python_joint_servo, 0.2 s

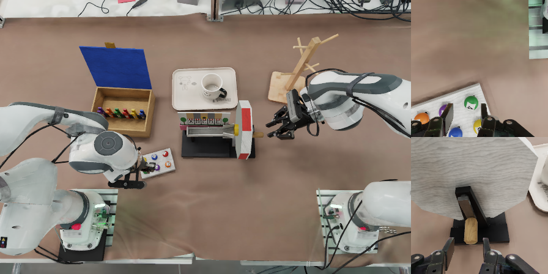R joints -6 -7 37 -157 82 136 -124, 298 -216 135, -12 67 -73, 98 -2 -18, 40. L joints -93 -29 51 -176 42 150 98, 149 291 82, -1 -2 -100, 4 100 -2, 38. Camera -43 27 1046, 32 1 -95, 0 -100 -1
right.servo_j([-0.110, -0.130, 0.652, -2.737, 1.426, 2.372, -2.158])
right.gripper.move(0.040)
left.servo_j([-1.622, -0.500, 0.885, -3.072, 0.737, 2.618, 1.702])
left.gripper.move(0.038)

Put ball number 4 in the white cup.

left.servo_j([-1.608, -0.440, 0.858, -3.063, 0.724, 2.654, 1.681])
